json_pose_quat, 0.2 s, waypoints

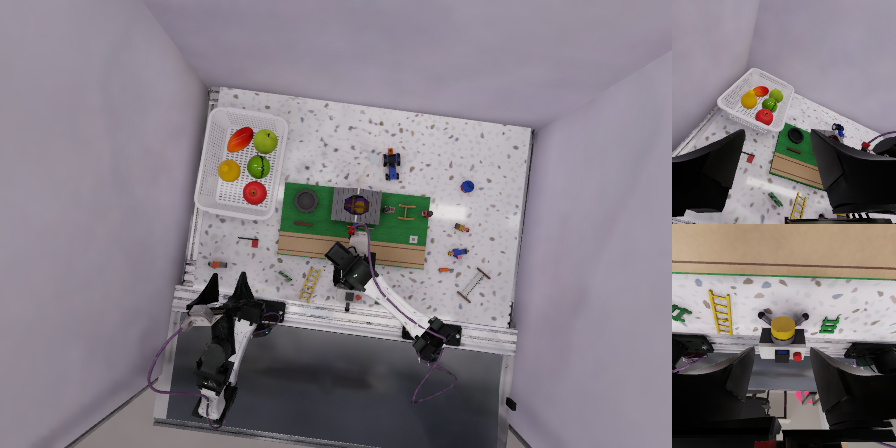R 163 -5 130, 1 3 -100, 5 -100 -3, 71. L 137 332 336, 98 22 -2, 21 -90 38, 87. Camera 274 52 1429, 4 1 -100, 13 -99 -1
{"right": {"position": [0.163, -0.005, 0.130], "rotation": [0.013, -1.000, -0.024, -0.004], "gripper": 0.071}, "left": {"position": [0.137, 0.332, 0.336], "rotation": [0.059, 0.680, 0.214, 0.698], "gripper": 0.087}}

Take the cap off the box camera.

{"right": {"position": [0.152, -0.004, 0.120], "rotation": [0.000, -1.000, -0.012, 0.012], "gripper": 0.070}}
